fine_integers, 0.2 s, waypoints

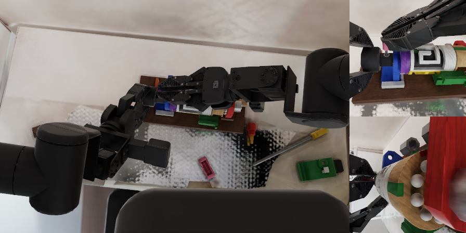R 343 79 103, 2 86 -50, -100 2 -1, 10. L 339 125 67, 68 -27 -68, -71 1 -71, 44. Camera 135 36 855, 21 2 -98, 9 -100 0
34259,7898,10322,-15658,15940,8942,1024,33938,12527,6717,-17095,19450,-10041,4372

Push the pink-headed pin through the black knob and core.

34262,7889,9728,-15651,15957,8945,0,33948,12528,6718,-17087,19444,-10051,0
